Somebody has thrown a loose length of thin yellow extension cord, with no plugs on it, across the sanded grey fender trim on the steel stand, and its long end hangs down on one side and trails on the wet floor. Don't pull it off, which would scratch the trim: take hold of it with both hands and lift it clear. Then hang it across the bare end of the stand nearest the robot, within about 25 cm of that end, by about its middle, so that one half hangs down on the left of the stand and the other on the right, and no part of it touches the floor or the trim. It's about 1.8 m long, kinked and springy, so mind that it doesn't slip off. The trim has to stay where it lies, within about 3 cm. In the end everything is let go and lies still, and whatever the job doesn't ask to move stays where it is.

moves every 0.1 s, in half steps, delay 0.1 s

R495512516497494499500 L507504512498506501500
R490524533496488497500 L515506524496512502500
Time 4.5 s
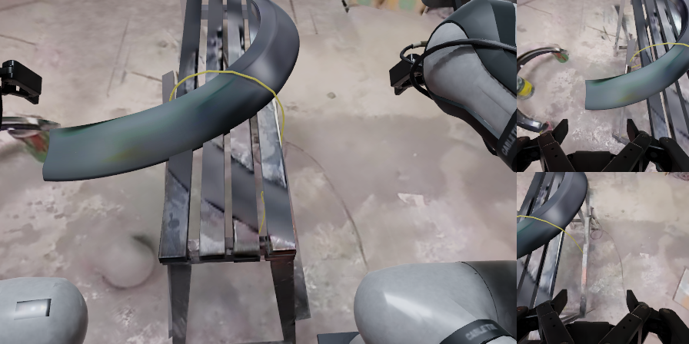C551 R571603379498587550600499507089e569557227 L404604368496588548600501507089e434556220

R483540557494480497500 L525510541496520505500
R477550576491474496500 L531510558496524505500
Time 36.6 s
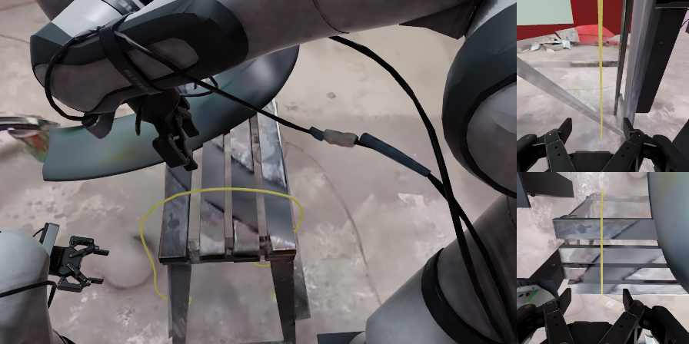C551 R475631365536593502494500600080e546531301 L404746361590544506507500400080e344611299

hold
hold
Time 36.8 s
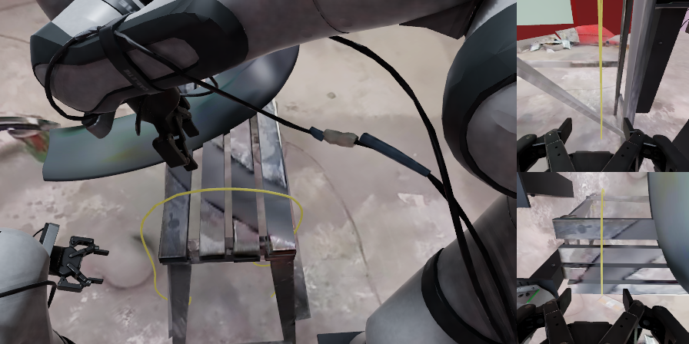C551 R475631365536593502494500600080e546531301 L404746361590543506507500400080e344611299

hold
hold
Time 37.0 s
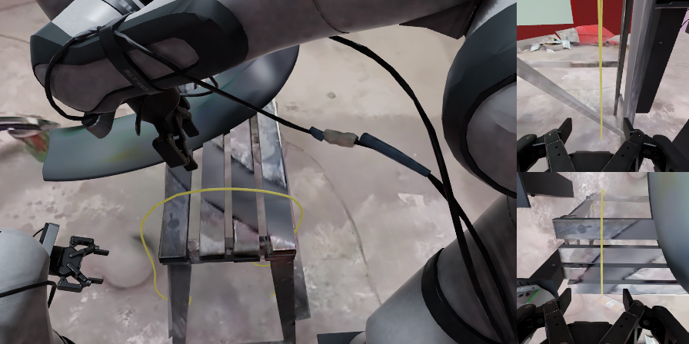C551 R475631365536593502494500600080e546531301 L404746361590543506506500400080e344611299

hold
hold
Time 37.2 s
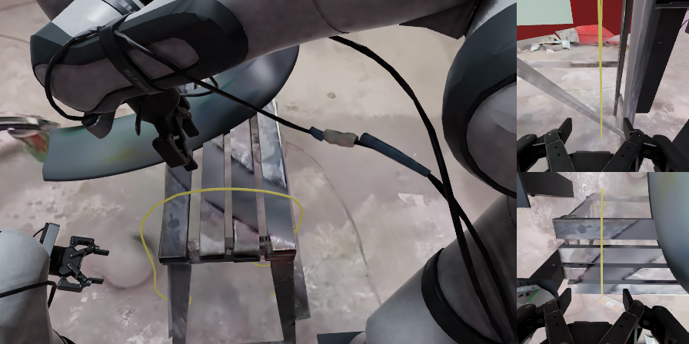C551 R475631365536593502494500600080e546531301 L405746361590543506506500400080e344611299

hold
hold
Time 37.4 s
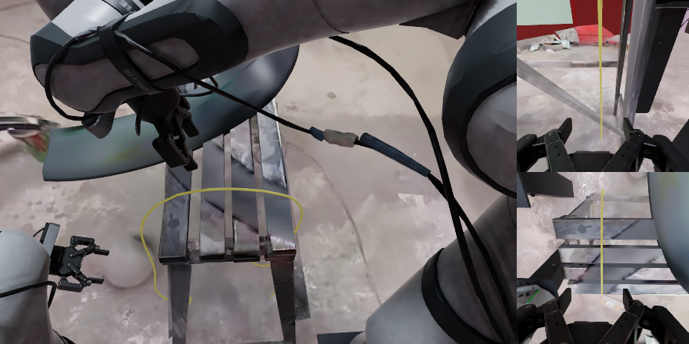C551 R475631365536593502494500600080e546531301 L405746361590543506506500400080e344611299

hold
hold
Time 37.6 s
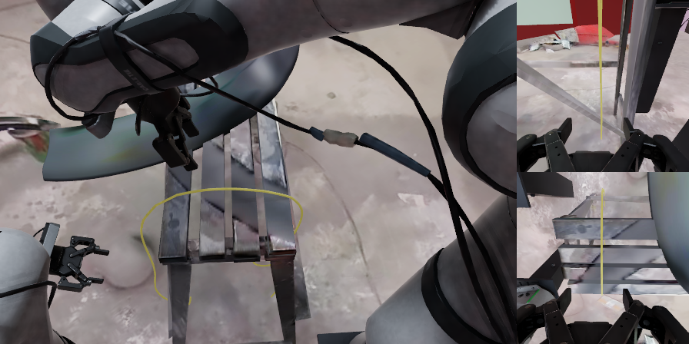C551 R475631365536593502494500600080e546531301 L405746362590544506506500400080e344611299

done
